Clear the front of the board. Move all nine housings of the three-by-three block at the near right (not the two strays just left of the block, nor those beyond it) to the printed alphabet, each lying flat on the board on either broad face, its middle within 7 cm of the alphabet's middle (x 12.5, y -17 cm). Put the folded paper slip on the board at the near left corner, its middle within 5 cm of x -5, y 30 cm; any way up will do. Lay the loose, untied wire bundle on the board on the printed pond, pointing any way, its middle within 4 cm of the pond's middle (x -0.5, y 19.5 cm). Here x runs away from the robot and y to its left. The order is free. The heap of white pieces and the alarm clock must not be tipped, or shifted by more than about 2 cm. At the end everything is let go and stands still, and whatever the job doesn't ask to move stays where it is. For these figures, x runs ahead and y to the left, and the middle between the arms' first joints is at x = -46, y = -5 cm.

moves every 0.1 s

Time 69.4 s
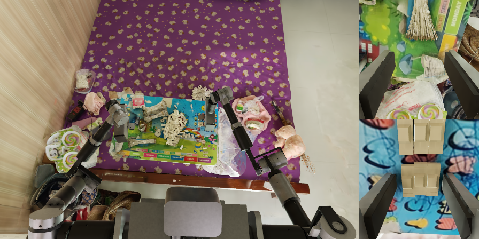C565 R537822390500600499503501600037e584760316 L434790363500600500508500400036e388769310

hold
hold
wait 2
R500495500
R500490500
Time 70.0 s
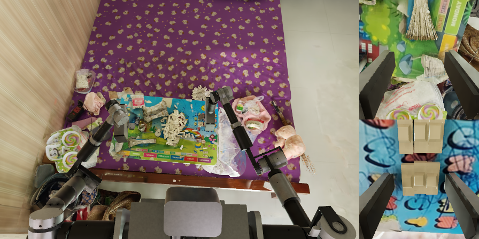C565 R537821390500600499503501600039e583760316 L434790363500600500508500400036e388769310

R500487501501500500534
R500486500500500500534
R500486500500500500511
R500487501
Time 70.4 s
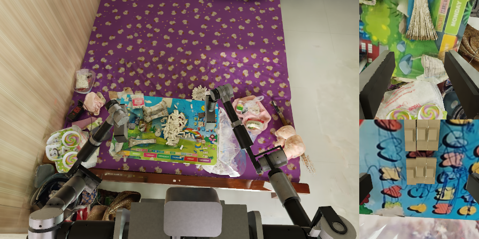C565 R537815390500600499502501600073e583759317 L434790363500600500508500400036e388769310

R500493501
hold
hold
hold
R499501495e501504497
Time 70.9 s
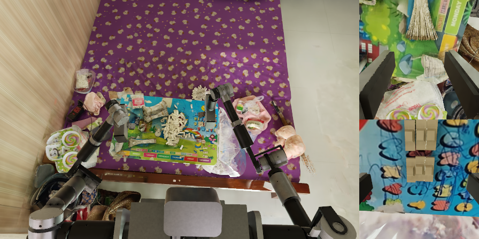C565 R537814390500600500502500600073e584760317 L434790363500600500508500400036e388769310

R498503482e503512489
R497506465e505523478
R496507451500501500500e507530469
R496506441e508533463
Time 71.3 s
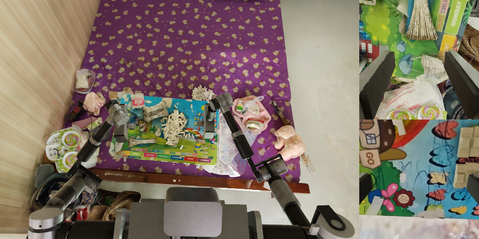C565 R535815374500600500503500600073e586768308 L434790363500600500508500400036e388769310

R497505436e509532460
R498503439499501500500e508527462
R499502450e506521468
R500501468e504513479
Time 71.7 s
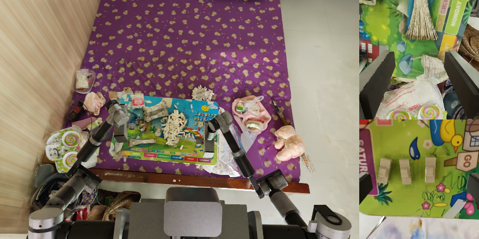C565 R534816352500600499504501600073e588778295 L434790363500600500508500400036e388769310

R500501487e503506491
R500500498
hold
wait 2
R500506500
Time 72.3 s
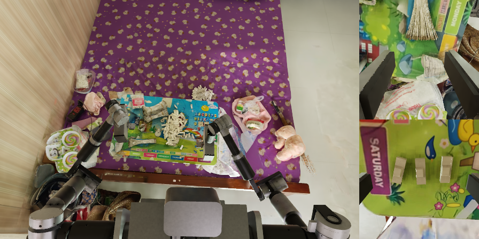C565 R534816350500600499504501600073e589779292 L434790363500600500508500400036e388769310

R500510501500498500500
R501511501
R501508500
R500507499
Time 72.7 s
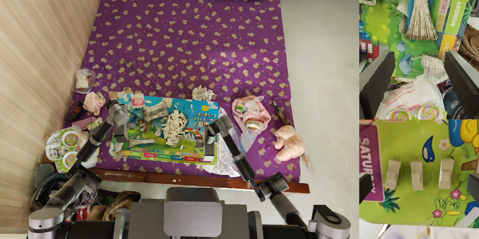C565 R534820350500600499503501600073e589780292 L434790363500600500508500400036e388769310

R500507500
R500505500
R500503500
R500502500500499500460
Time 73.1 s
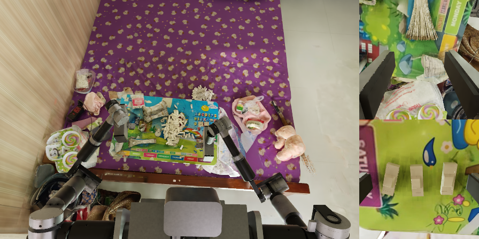C565 R534822350500600499503501600061e590780291 L434790363500600500508500400036e388769310

R500501500500499500460
R501500500500500500473
R500500500500500500485
R500500500500500500494
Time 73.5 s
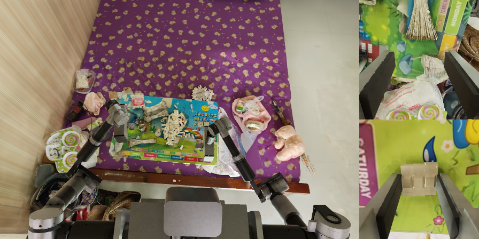C565 R534822350500600499502501600026e590780291 L434790363500600500508500400036e388769310

hold
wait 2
R500494500500500500507
R500488500
R499486500
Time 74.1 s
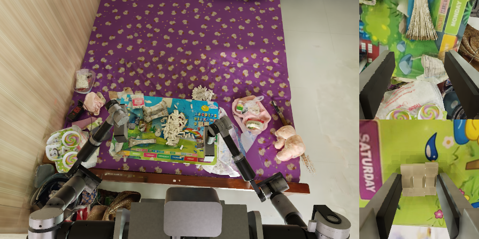C565 R534820350501600499502501600026e590780292 L434790363500600500508500400036e388769310

R500486500
R500485501
R500491501
R499497501
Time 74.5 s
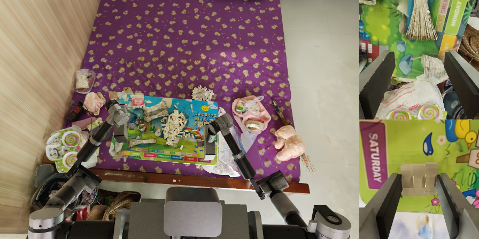C565 R534815350501600499502501600026e589779294 L434790363500600500508500400036e388769310

hold
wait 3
R502501506e500499502
R505502523e499494511
R509502543501501500500e498486522
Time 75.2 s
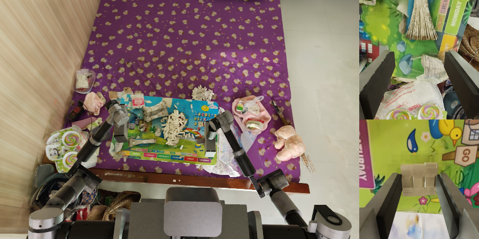C565 R536816357501600499502501600026e589777297 L434790363500600500508500400036e388769310

R513501558e496480530
R515500563e495475534
R516498561e494473534
R515497552e495474530
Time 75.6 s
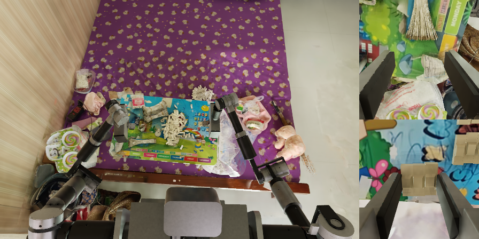C565 R543816381501600500503500600026e587768309 L434790363500600500508500400036e388769310

R512497540e496478523
R508497524e497485515
R503498509e499494506
hold
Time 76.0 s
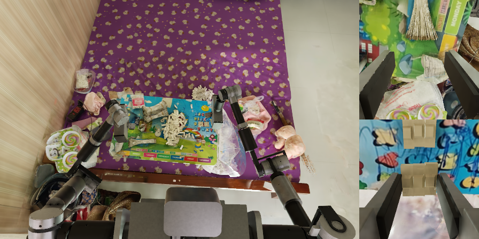C565 R546815390501600500503500600026e587762315 L434790363500600500508500400036e388769310

hold
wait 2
R500506500
R500511500
R500512500
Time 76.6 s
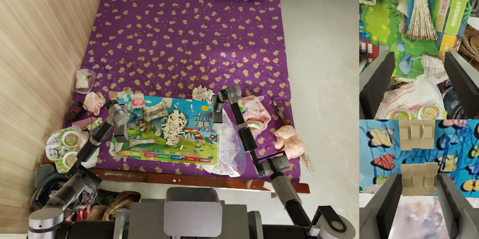C565 R546818391500600500503500600026e587763314 L434790363500600500508500400036e388769310

R500509499
R500507499
R500507500
R500506500
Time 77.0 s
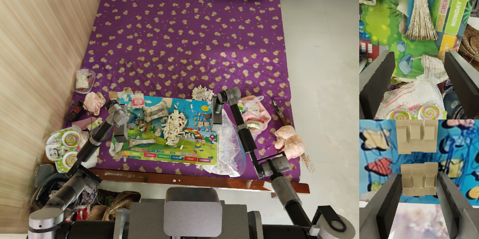C565 R545821390500600500504500600026e586763314 L434790363500600500508500400036e388769310

R500504499
R500501500499500500514
R500500500499500500512
hold
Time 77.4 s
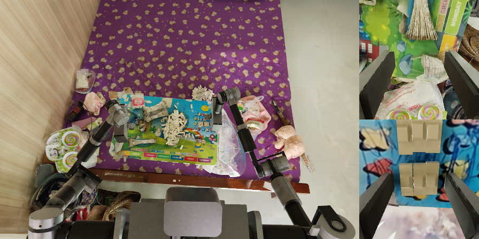C565 R546822390500600499503501600038e586763314 L434790363500600500508500400036e388769310

hold
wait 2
R500494500
R500488500
R499486501
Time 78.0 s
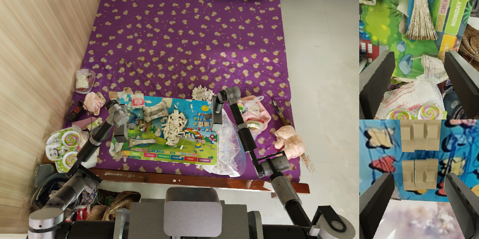C565 R546819390501600499503501600038e586763314 L434790363500600500508500400036e388769310

R500486500
R500485500
R500489501
R500496501
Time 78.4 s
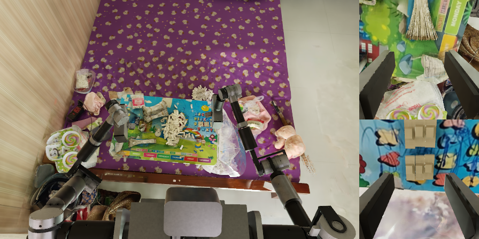C565 R546814390501600499503501600038e586761315 L434790363500600500508500400036e388769310

hold
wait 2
R500485500e500497503
R499454497e499490510
R499432494e499484514
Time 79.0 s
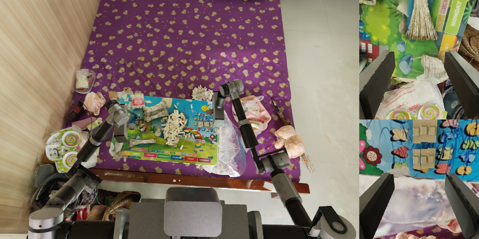C565 R546802388501600498503502600038e586759318 L434790363500600500508500400036e388769310

R499444495e499486512
R500475499e500494505
R500495501
hold
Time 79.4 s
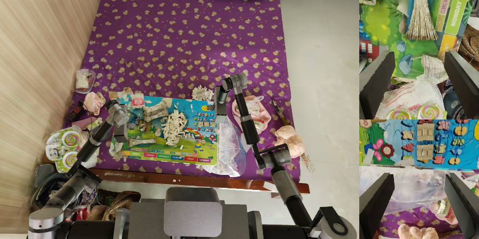C565 R545791388500600499503501600038e586756320 L434790363500600500508500400036e388769310

hold
hold
hold
hold
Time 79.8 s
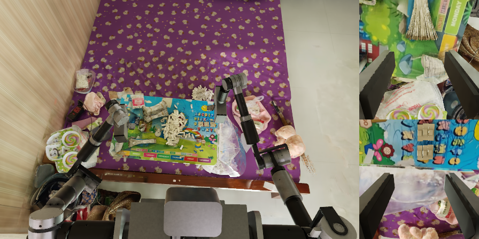C565 R545791388500600499503501600038e586756320 L434790363500600500508500400036e388769310

hold
hold
hold
hold
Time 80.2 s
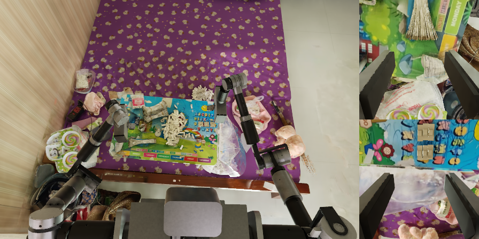C565 R545791388500600499503501600038e586756320 L434790363500600500508500400036e388769310

hold
hold
hold
hold
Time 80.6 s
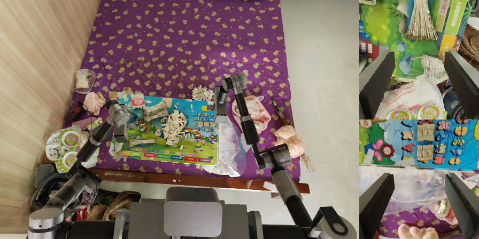C565 R545791388500600499503501600038e586756320 L434790363500600500508500400036e388769310

done
